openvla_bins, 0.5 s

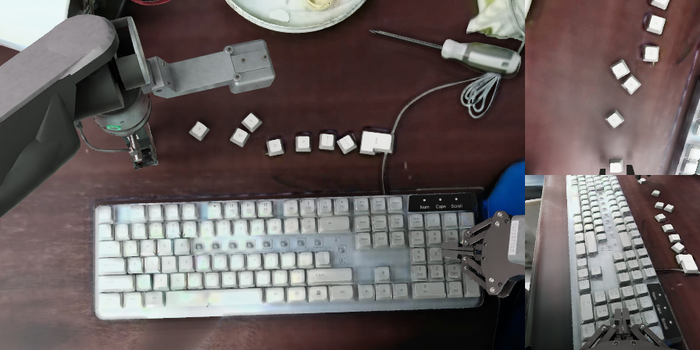R 209 84 955, -78 -1 62, 17 -97 20, 0. L -136 -39 988, 0 20 98, 29 94 -19, 25. Camera 985, 0 -21 -98

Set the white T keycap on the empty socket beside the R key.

128 128 128 128 128 128 0 129 130 135 128 128 129 57
